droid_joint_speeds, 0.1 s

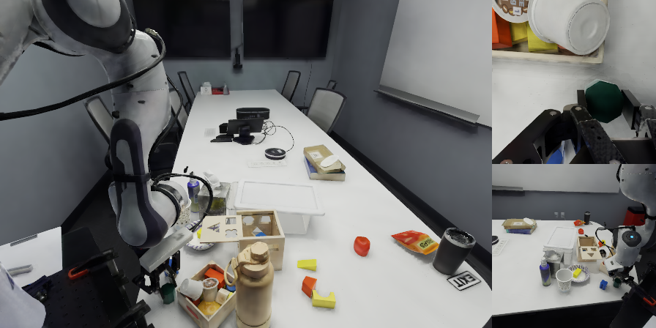R joints 13 43 -12 -140 -122 172 25, 301 -9 40, 5 -26 -96, -99 -17 0, 40. Camera 156 -482 666, 62 64 -46, 72 -69 0

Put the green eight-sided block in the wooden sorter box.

[0.11, -0.11, -0.08, -0.09, 0.10, 0.04, -0.08, 1.00]
